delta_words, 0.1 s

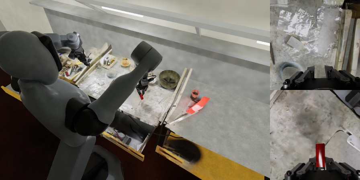R 48 927 787, -1 100 1, -97 -1 -25, 19. L -388 830 1027, 9 95 29, -93 -2 37, 22. Camera 1009, 0 74 67, 100 0 0

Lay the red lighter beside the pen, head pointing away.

R left 37 down 2 away 4 tipnear 1 cw 14 tipright 1 close 19 L right 0 tipaway 0 open 1
